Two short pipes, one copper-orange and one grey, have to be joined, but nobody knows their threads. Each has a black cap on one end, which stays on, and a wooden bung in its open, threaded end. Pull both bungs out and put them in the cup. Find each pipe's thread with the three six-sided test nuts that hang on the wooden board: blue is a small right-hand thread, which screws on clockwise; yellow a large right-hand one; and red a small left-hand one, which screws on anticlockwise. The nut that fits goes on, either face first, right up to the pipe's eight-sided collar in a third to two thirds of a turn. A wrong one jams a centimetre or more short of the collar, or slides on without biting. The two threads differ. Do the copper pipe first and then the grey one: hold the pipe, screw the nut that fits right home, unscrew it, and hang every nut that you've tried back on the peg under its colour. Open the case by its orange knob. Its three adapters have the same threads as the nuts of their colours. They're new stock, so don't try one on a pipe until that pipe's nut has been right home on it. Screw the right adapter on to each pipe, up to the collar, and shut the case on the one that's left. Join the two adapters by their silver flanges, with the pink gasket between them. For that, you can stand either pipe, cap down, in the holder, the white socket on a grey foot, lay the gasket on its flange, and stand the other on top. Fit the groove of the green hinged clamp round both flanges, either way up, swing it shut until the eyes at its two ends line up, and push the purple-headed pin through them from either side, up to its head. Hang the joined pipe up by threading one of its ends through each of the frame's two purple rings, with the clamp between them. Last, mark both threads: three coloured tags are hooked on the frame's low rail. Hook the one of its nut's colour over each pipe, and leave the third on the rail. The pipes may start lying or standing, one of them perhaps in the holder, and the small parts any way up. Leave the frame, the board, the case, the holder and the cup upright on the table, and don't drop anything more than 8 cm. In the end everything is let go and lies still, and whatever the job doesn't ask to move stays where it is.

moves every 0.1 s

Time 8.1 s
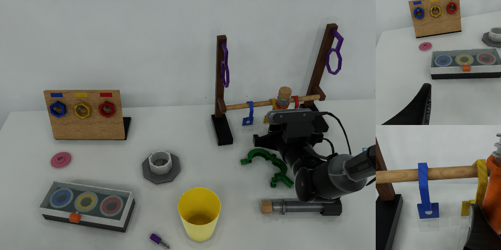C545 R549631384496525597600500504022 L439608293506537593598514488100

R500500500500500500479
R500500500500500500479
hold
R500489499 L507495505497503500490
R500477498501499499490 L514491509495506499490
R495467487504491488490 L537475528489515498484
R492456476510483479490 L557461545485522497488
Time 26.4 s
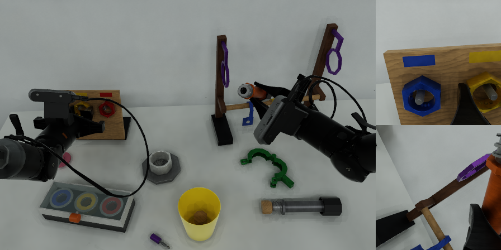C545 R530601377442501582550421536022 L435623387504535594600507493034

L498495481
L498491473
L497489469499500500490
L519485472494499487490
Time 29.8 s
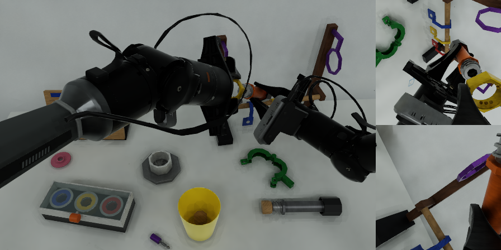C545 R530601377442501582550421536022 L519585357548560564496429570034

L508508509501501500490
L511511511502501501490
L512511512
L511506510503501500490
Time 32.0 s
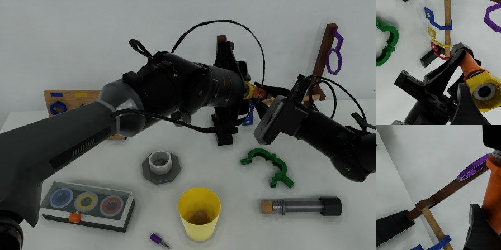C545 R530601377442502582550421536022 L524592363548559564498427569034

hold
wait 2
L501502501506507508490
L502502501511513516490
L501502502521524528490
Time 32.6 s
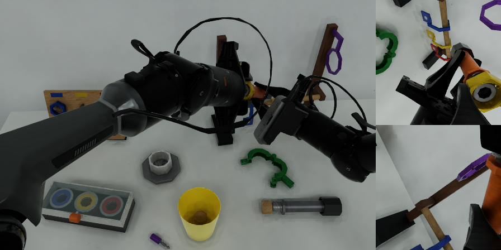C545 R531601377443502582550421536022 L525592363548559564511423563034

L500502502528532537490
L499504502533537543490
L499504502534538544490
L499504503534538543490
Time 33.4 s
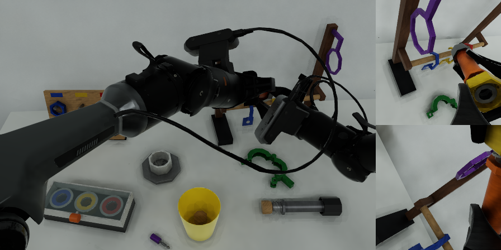C545 R531601377443502582550421536022 L525593364548560563587463468034

R498500500 L499502504534537543490
R498499500 L499502504534538543490
R498500500 L499502504534538543490
L500502504533538543490
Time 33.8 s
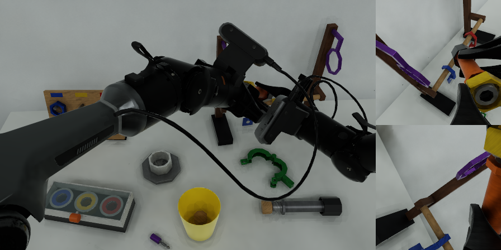C545 R531601377443502582550421536022 L525594364548560564560530426034

L500501504533537543490
L501501503533537543490
L501501503533537542490
L501501503530535540490
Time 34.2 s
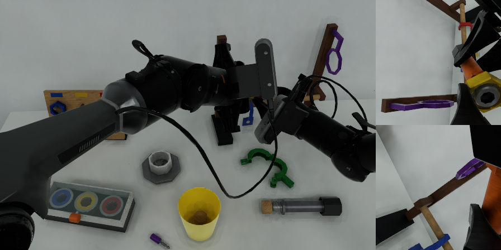C545 R531601377443502582550421536022 L524594365548560564508570429034

L501501502528533538490
L502501502524528532490
L502501501522526529490
L501501501518521524490
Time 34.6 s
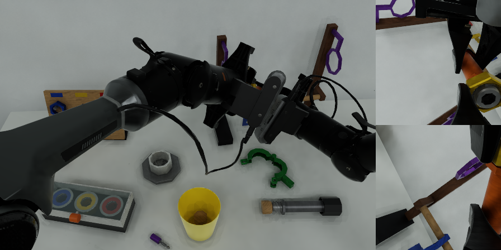C545 R531601377443502582550421536022 L525594366548561564453579461034

L501501501515518520490
L501501501511513515490
L501501501509510511490
L501501501505506506490
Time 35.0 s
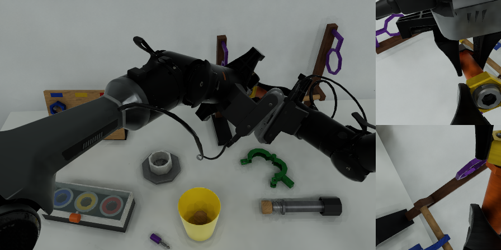C545 R531601377443502582550421536022 L525593366548561564435573479034

L501501500502503503490
hold
hold
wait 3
R499500499497495495490
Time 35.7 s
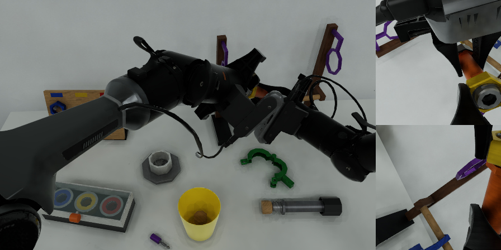C545 R531601377443502582550421537022 L525594366548561564433572482034

R499501499493491490490
R499501498490488486490
R500500497489486484490 L501498500
R500499497489486484490 L502497499
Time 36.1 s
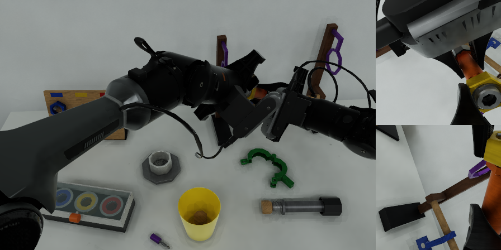C545 R530603377433519572533421551022 L525594366547561563433572481034

R500500496489486484490 L502498499
R500500496489487485490 L502498499
R500500496489487485490 L502498499
R500500496492491490490 L502498499
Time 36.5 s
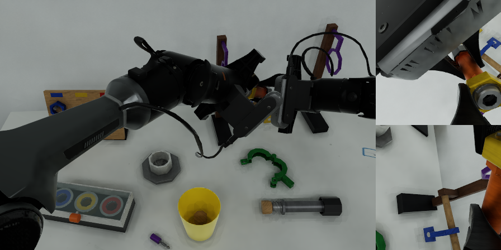C545 R530603377428536560513423562022 L525594366547561563433572481034

R500500496496495495490 L501499499
R499501496498498499490
R498500497
R498500497
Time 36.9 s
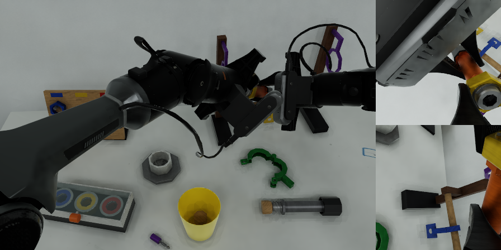C545 R530603377428541556507425565022 L525594366548561563433572481034

R498500497
R499499497
R499500497
R498500498
R498499498
R498500498
R498500498 L499500499
R498500498 L499500497501500501490
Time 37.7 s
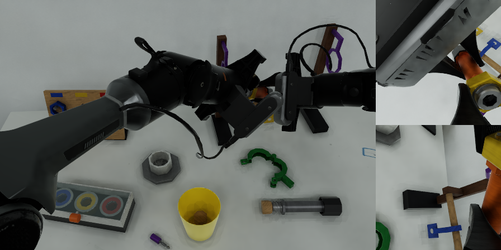C545 R530603377428542556507425566022 L525594366548561563433572481034

L499499497501500501515
L499499498500500501515
L500499499500501501512
R507500506501503499490 L497500501
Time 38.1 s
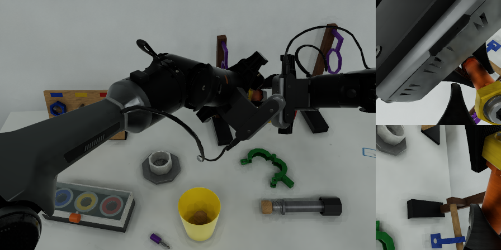C545 R527603374425541552505425566022 L526594365548561563433572482047

R510501508501504498490 L497499501
R510501508501504498490 L497499501
R509501507500504499490 L496499501495493494500
R509501507500504499490 L496499502489487486500
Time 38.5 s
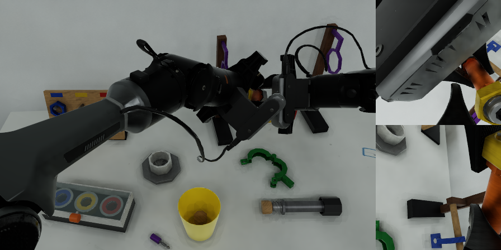C545 R527603374425541552505425566022 L526594365548561563436573478047

R509501507501504499490 L496499502481478476500
R507500505500503499490 L495500502477473470500
R505500503 L495500502476472469500
R503499502 L495501501476473470500
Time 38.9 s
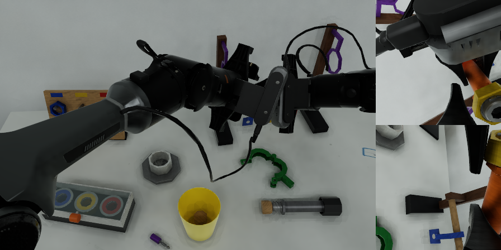C545 R528603375427541554505425565022 L526594365548561563465580451047

R502499501 L495501500479476474500
R501499501 L495502500481478476500
L495502500484482481500
L495502501487485484500
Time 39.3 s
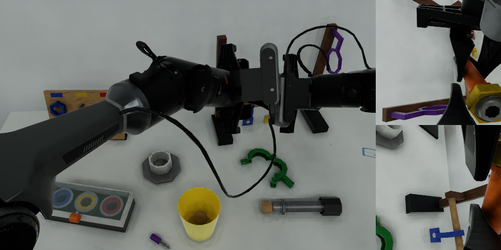C545 R529603375427542554506425566022 L526594365549560563502572430047

L495502501490489489500
L495501501492491491500
L495501500495495495494
L495501501497497498494
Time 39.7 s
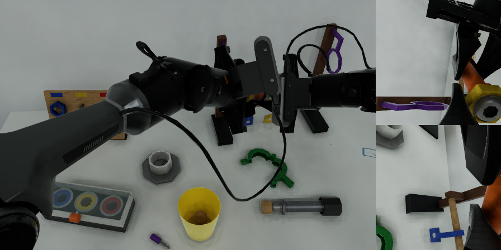C545 R529603375427542554506425566022 L526594365549560563516564425044

L495501501
L495501501
L495501501
L495501501
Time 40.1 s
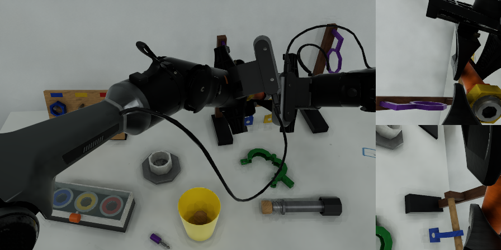C545 R529603376427541554506425566022 L526594365549560563517564425042

L496501500499499500460
L497502500500499500460
L497502500500499501462
L498502500500500501462
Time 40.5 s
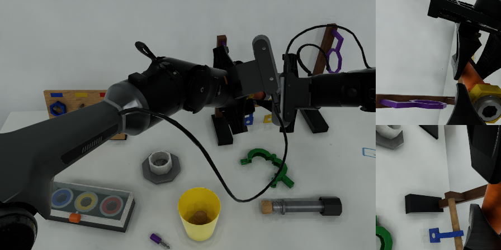C545 R529603375427542554506425566022 L526594365549560563518564425038

L499502500500500501462
L499502500
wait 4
L500502501504505505490
L500503501508509511490
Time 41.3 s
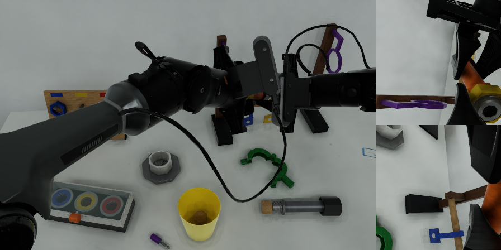C545 R529603375427542554506425566022 L526594365549560563515566426038

L500503502517519522490
L501502503522526530490
L501502503525529533490
L501501503525528532490
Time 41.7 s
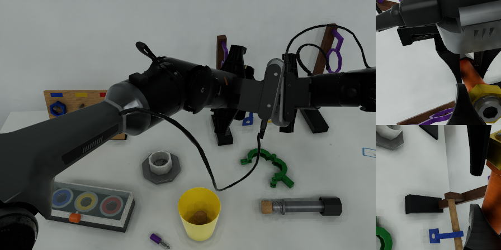C545 R528603375427541554506425566022 L526595364549561563474579444038

L502500503522524528490
L500500500500500500490
L500500500500500500490
hold
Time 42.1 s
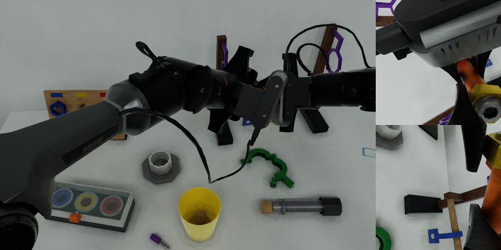C545 R528603375427541554506425566022 L526595364548561563463579452038

hold
hold
L496496497
L492491494
L489487491499498498490
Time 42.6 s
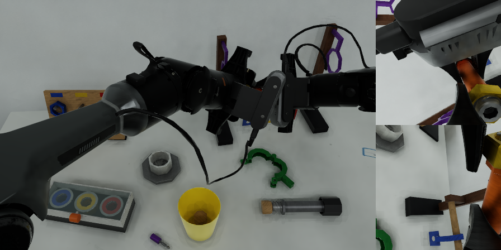C545 R527602375426541553505425566022 L524595364548561563463579451038

R504501501 L488483489498497497490
R507501503 L492484490488486484490
R510503505500503499490 L495486491479475471490
R513505508500504498490 L496488493470466460490
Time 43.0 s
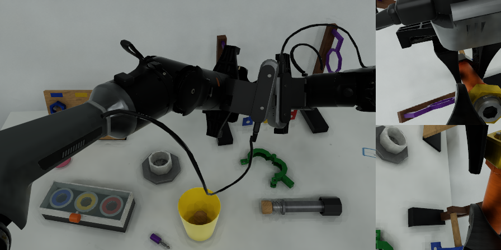C545 R524601372423540549504425566022 L522593361547562563485576437038

R515506509501505498490 L497489493468463456490
R517506511501506497490 L498490494468464457490
R517506512501506497490 L498491493467463456490
R518505513502506497490 L497490492467463456490
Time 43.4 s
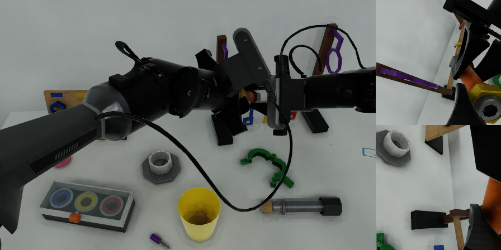C545 R523601371422540548504426568022 L521592361548560564544546423038

R518505514502506497490 L498491491466462455490
R519505514502507496490 L499491490465463455490
R520505515503507496490 L499492490465463455490
R520505516503507496490 L499492489466464456490
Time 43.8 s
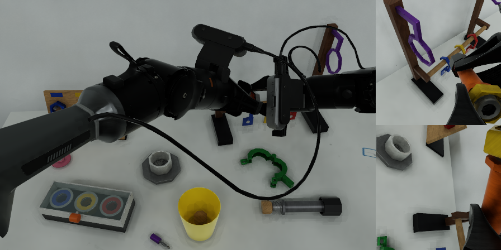C545 R523601371421539547505427568022 L520591361548560565583493445038

R521505516503507495490 L501491488466464456490
R521505517503507496490 L502490488468467459490
R521505517503508496490 L504490487470469462490
R521505517503508496490 L505489487474473467490
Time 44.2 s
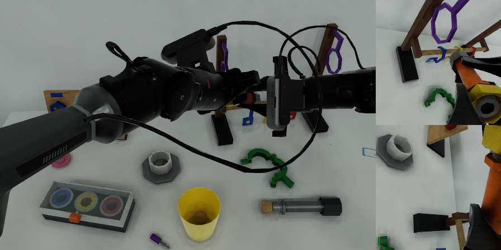C545 R523601370421540547504427568022 L518591360546560565584447488038

R521505518503508496490 L506488486477476469490
R521506517503508496490 L507488486481481474490
R522506518501509497490 L507488488486486480490
R518506516501508497490 L508489489490491486490
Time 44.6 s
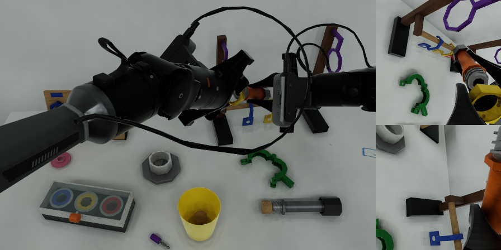C545 R529602375427541554506425566022 L518588358547560564565427520038

R504504506 L506495493492493489490
R494501499 L505496496496496493490
R492500497501497500490 L505495498499498496490
R493500497501497500490 L505495498
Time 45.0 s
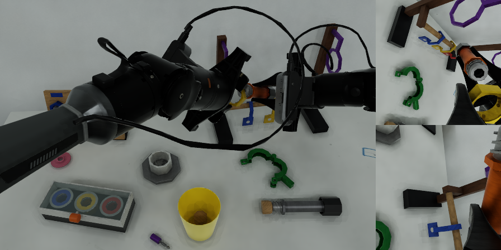C545 R531603376428542556507425566022 L519588357547561564559424529038

R494499497 L506495498
R496499498 L505495498
R498499498 L505495498
R499499498 L504496498
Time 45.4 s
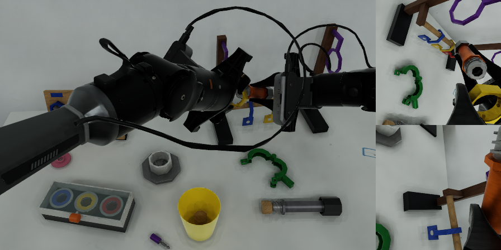C545 R530603376427541555506424565022 L519588357547561564558424529038

L503496499
L502496500
L501497501
L501497501
L501497501
L501497501
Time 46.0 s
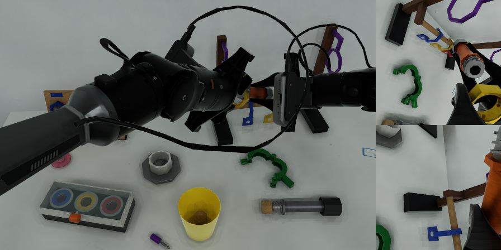C545 R529603376427541555506424565022 L520588356548560564559424528038

L500498501
hold
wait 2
L499499500495495493490
L498499500490489487490
